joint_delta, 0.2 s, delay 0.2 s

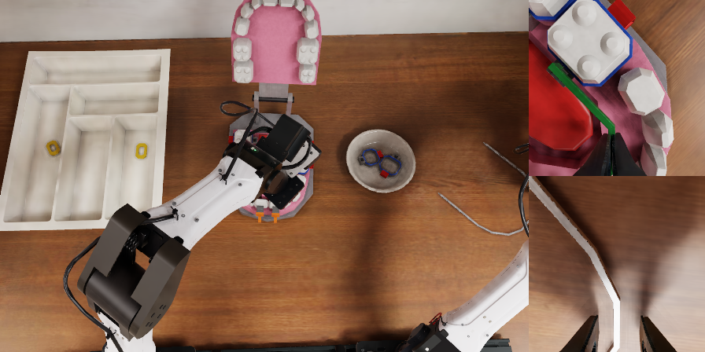R joints -45 141 116 -64 0 -53, 335 -587 14, 0 -1 -100, 12 -99 1, 26. L joints -39 111 78 -38 2 9, 337 -23 76, 22 -24 -95, -74 -68 0, 3. Camera 32 30 906, 36 -2 -93, -3 -100 1

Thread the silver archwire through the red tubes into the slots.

R500501499501500500499 L502499493499499497497
